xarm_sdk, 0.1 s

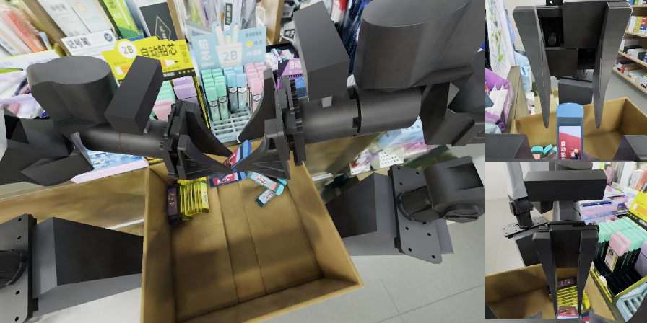R 104 -52 279, 16 92 -35, 98 -18 -3, 54. L 112 -20 240, -17 -97 -19, -98 18 1, 27. Camera -42 -28 519, 48 -7 -88, -14 -99 0
right.set_servo_cartesian([103.7, -51.9, 278.8, -175.5, -69.4, 75.3])
right.set_gripper_position(624)
left.set_servo_cartesian([112.2, -19.9, 240.3, 178.4, -78.8, -98.5])
left.set_gripper_position(312)

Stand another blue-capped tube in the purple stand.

right.set_servo_cartesian([104.1, -53.7, 277.4, -177.7, -69.4, 77.1])
right.set_gripper_position(641)
left.set_servo_cartesian([110.4, -18.7, 244.9, 178.9, -79.7, -99.3])
left.set_gripper_position(198)
